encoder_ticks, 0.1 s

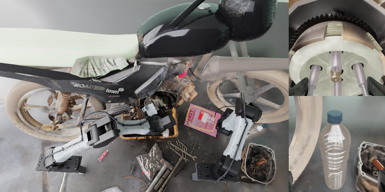R joints -22 161 55 70 61 31, 306 -683 264, 4 -96 -28, -100 -5 2, 98. L joints -69 152 113 -20 -59 -86, 342 -75 402, 90 6 -44, 29 -83 48, 65. Camera -93 -13 1325, 48 0 -88, 5 -100 2
1797,3874,2676,2843,2742,2395,98,1267,3773,3339,1821,1378,1069,65

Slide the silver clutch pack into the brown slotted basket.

1797,3874,2676,2843,2742,2395,98,1274,3782,3348,1805,1382,1063,98
